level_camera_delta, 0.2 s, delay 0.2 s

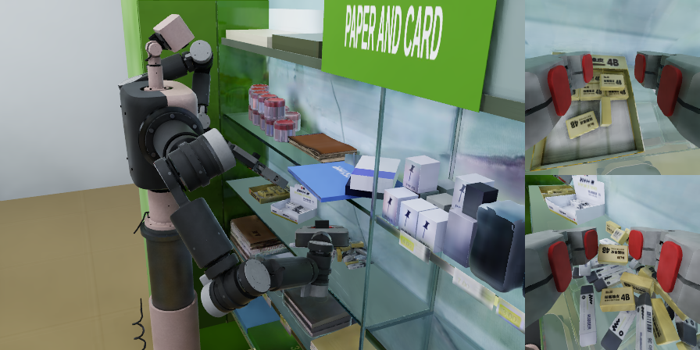R 196 691 1372, 14 36 92, 99 -4 -14, 40. L 76 684 1776, 79 60 10, 27 -19 -95, 62. Camera 744, 0 34 94, 100 0 0

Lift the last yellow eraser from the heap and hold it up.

R502477498504500499499 L493483499510507498544
